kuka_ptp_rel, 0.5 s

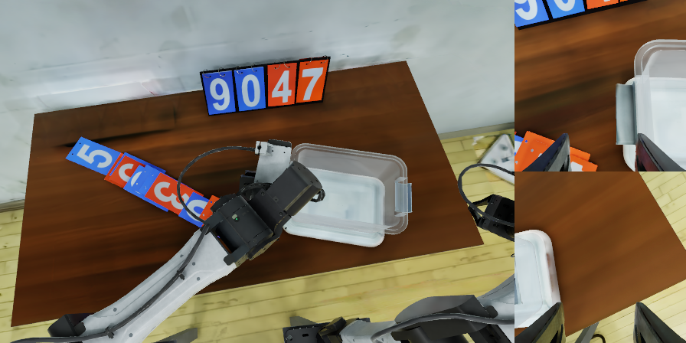R joints -65 103 101 -73 -25 -34, 226 -551 218, 48 -4 -87, -41 -89 -18, 44. L joints -56 109 108 -55 -28 -34, 333 -120 247, 66 -15 -73, -23 -97 -1, 43. Camera 108 -72 853, 37 -4 -93, -10 -99 0

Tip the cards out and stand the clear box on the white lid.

R: GRIP(44.1)
L: PTP_REL {A1 9.67, A2 -22.62, A3 -17.51, A4 -3.72, A5 1.87, A6 2.77}
L: GRIP(43.8)
